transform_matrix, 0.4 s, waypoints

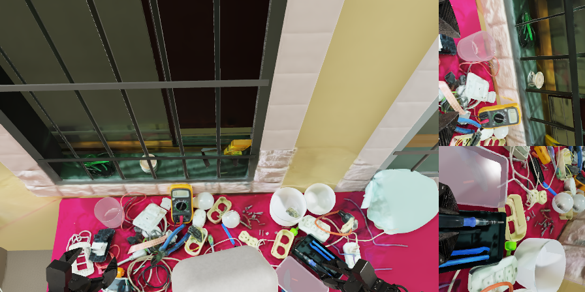R 250 -323 52, 49 54 -68, 74 -67 0, 23. L 277 329 234, 80 -23 -56, -28 -96 0, 92. Camera 7 0 1334, 47 -1 -88, -2 -100 -1
right matrix: 0.456 0.740 0.495 0.250 0.504 -0.673 0.541 -0.323 0.733 0.002 -0.680 0.052; gripper: 0.023
left matrix: 0.534 -0.283 0.797 0.277 -0.158 -0.959 -0.234 0.329 0.830 -0.001 -0.557 0.234; gripper: 0.092

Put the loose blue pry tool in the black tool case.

right matrix: 0.488 0.707 0.511 0.261 0.491 -0.707 0.510 -0.298 0.722 0.002 -0.692 0.099; gripper: 0.024
